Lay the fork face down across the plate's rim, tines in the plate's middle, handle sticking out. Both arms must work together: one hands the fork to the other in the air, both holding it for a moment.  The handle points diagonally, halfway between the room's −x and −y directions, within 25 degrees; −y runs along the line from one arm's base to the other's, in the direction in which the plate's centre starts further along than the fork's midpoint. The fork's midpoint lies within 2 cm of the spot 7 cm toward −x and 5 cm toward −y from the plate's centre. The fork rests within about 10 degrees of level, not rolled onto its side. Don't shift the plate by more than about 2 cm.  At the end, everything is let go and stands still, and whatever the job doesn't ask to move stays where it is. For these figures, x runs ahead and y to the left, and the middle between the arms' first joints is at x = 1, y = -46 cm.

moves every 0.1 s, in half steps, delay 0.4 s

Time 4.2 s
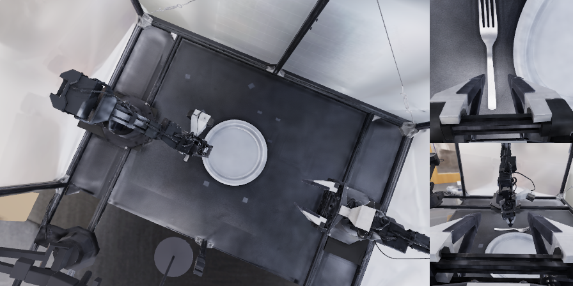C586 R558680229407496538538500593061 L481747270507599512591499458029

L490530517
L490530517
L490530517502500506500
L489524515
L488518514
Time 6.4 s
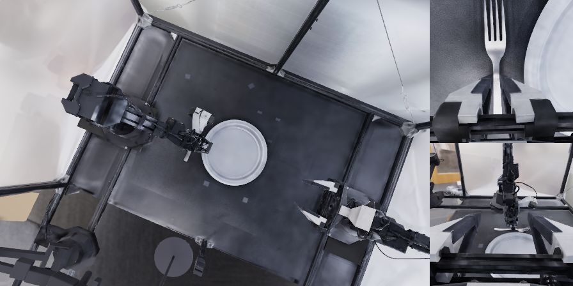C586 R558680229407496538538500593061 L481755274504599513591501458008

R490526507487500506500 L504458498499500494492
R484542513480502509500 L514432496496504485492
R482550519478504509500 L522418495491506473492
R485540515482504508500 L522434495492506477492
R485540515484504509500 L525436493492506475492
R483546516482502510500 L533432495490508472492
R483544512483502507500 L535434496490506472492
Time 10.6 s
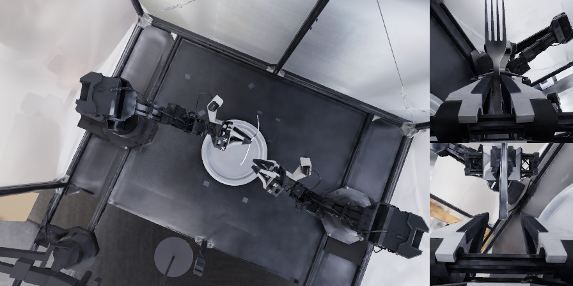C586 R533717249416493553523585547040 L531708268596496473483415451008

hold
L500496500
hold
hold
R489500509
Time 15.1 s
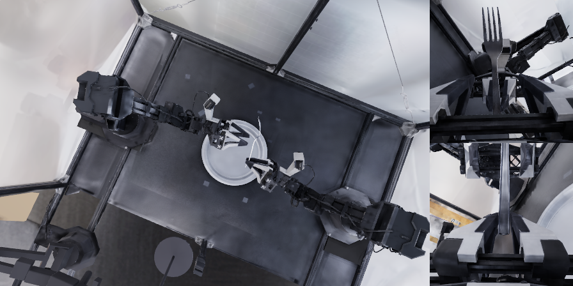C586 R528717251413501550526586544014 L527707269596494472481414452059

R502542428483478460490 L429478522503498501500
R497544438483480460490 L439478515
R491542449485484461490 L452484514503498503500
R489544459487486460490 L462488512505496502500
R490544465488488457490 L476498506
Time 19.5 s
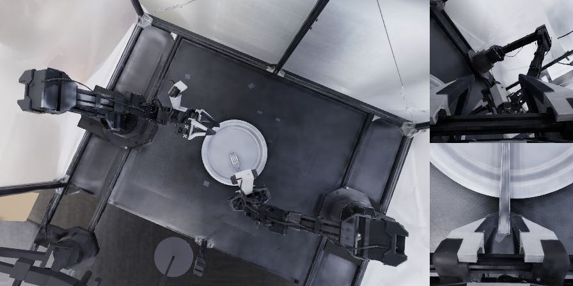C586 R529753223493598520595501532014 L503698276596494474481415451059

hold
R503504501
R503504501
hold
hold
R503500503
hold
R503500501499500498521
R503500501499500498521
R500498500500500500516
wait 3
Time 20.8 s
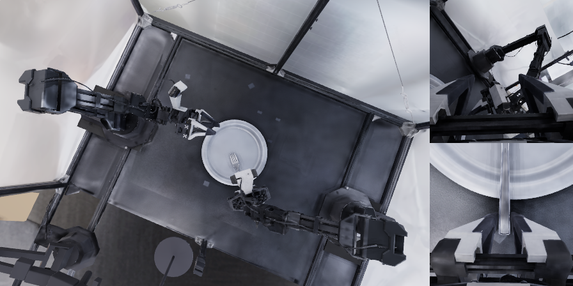C586 R529754223493598520595500532024 L503698276596494474481415451059

hold
R499478498500500500527
R499456498502504499527
R500424489501504502516
R498400481502504504500
R502394464501500506500
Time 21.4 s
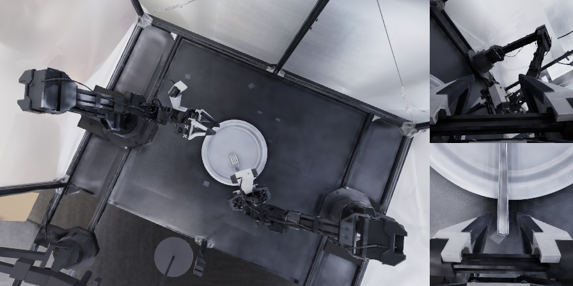C586 R530754223494598520595500531039 L503698276596494474481415451059

R504398455500498504500
R506416454498496505500
R506432458500494504500
R502456473
R498474486
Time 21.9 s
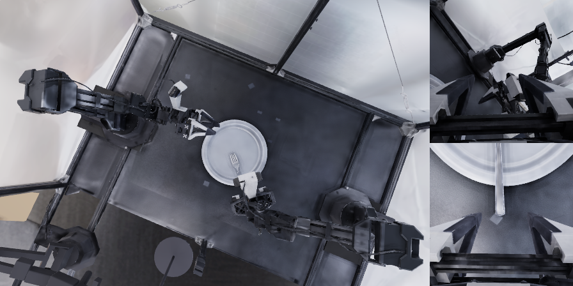C586 R532739220496598521596498529060 L503698276596494474481415451059

R495486493
R494486496
R494488496
R494490496
R498494496
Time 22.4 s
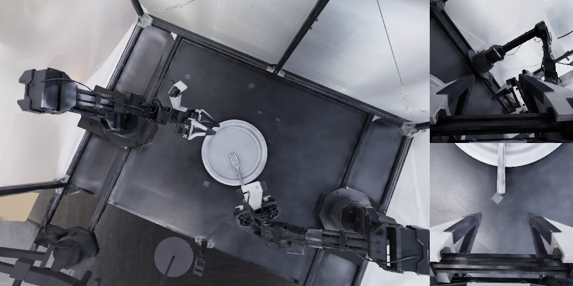C586 R533731214495598520595498532060 L503698276596494474481415451059

R499496498
hold
hold
hold
hold
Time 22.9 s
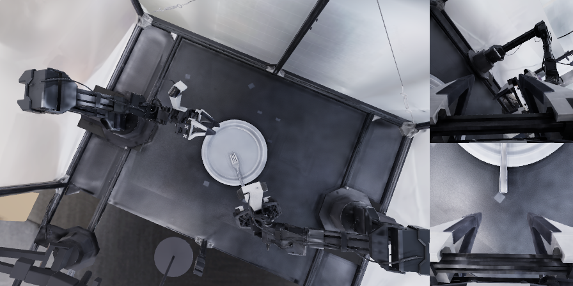C586 R533729214493598520595500532060 L503698276596494474481415451059

hold
hold
hold
hold
hold
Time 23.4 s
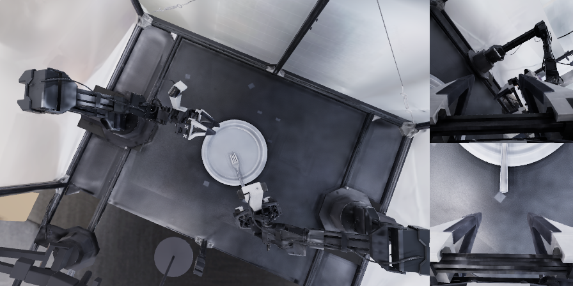C586 R533729214493598520595500532060 L503698276596494474481415451059

hold
hold
hold
hold
hold
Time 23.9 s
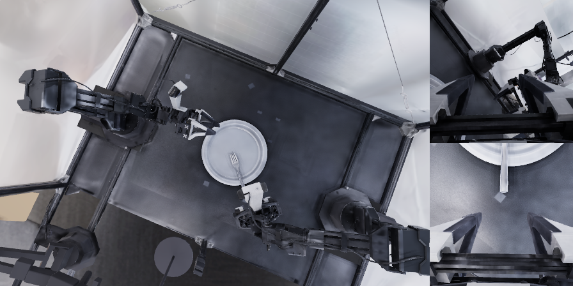C586 R533729214493598520595500532060 L503698276596494474481415451059

done
